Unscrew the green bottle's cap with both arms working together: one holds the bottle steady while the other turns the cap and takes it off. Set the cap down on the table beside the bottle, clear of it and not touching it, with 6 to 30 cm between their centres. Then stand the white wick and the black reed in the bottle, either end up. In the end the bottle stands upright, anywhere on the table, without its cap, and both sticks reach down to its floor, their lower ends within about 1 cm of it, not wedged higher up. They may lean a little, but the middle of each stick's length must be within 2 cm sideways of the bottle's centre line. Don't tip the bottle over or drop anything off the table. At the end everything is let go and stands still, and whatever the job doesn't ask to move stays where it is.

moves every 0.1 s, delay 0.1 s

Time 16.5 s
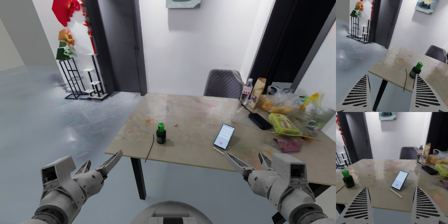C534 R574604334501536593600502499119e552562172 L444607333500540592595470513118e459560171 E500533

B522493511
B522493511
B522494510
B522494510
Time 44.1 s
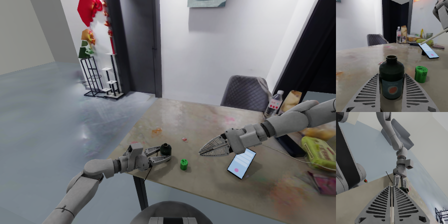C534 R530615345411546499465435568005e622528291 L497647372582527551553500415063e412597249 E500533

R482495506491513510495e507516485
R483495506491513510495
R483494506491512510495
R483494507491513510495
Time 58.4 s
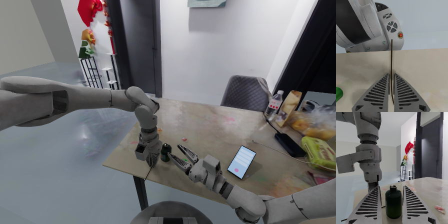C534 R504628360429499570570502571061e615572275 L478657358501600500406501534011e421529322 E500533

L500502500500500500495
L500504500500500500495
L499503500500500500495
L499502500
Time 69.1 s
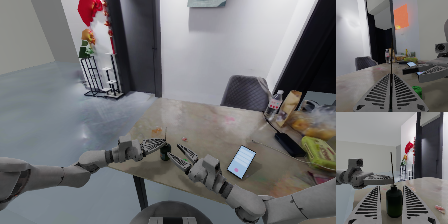C534 R504628360428499570570502572061e615572275 L495627372594499534534508406002e405567298 E500533

hold
hold
L500500500500500500540
L500500500500500500540
L500500500500500500528
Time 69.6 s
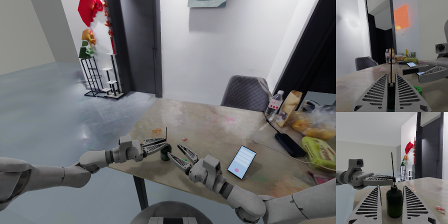C534 R504628360428499570570502572061e615572275 L496627372594499534534508406027e405567298 E500533

L500500500500500500509
hold
hold
hold
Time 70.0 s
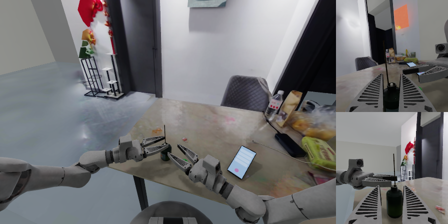C534 R504628360428499570570502572061e615572275 L496627372594499534534508406044e404567297 E500533

hold
L488498496
L477497491
L474495490
L478494491
L482494494
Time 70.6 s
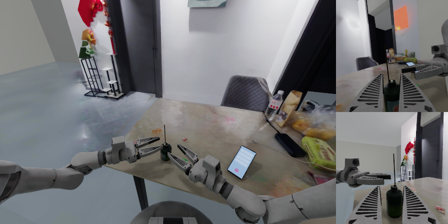C534 R504628360428499570570502572061e615572275 L489626369594499534534508406044e401566295 E500533

L490496496
L492497497e491497492
L492496496e491497492
L492502492
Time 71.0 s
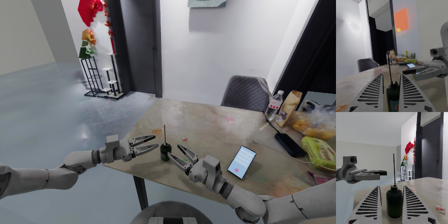C534 R504628360428499570570502572061e615572275 L483622369594498535535509407044e398564293 E500533

L495502493
L496502495
L496501496
L496500496
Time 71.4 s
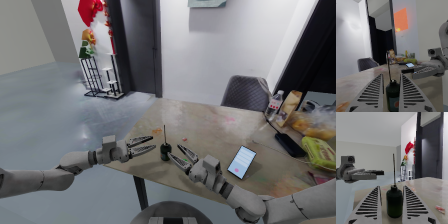C534 R504628360428499570570502572061e615572275 L481622367594498535535509407044e396563291 E500533

L496499497
L496500497
L498501498
hold
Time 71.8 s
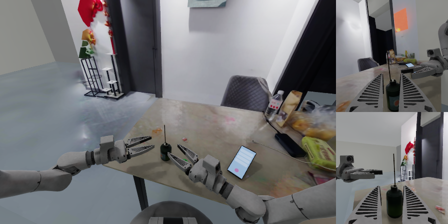C534 R504628360428499570570502572061e615572275 L479621366594499535535509407044e395562291 E500533

hold
hold
hold
hold
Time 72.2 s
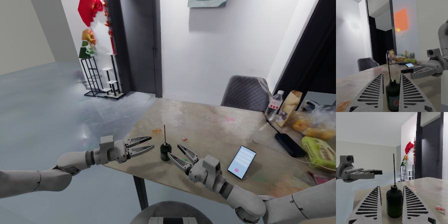C534 R504628360428499570570502572061e615572275 L479621366594499535535509407044e395562291 E500533

hold
hold
hold
hold
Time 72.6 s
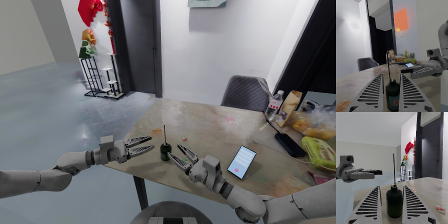C534 R504628360428499570570502572061e615572275 L479621366594499534534509407044e395562291 E500533

hold
hold
hold
hold
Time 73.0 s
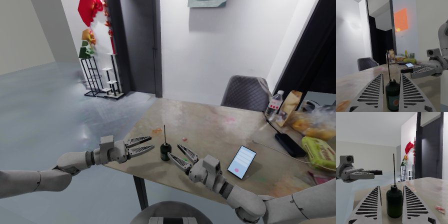C534 R504628360428499570570502572061e615572275 L479621366594499534534508407044e395562291 E500533

done
